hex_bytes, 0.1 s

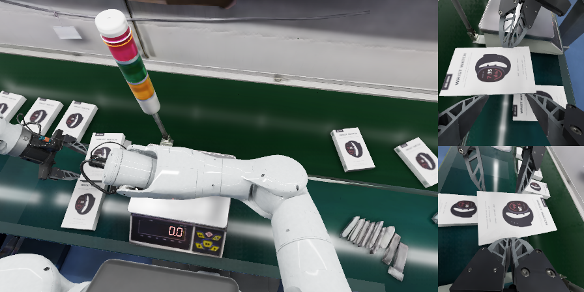R -310 676 261, -50 79 35, 23 -27 93, 0. L -424 676 266, 50 87 -2, -1 -2 -100, 67. Camera 791, 0 90 44, 100 0 0

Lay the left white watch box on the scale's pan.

7787DE6FB83C7EB7FAFF590C8828127F8808812255
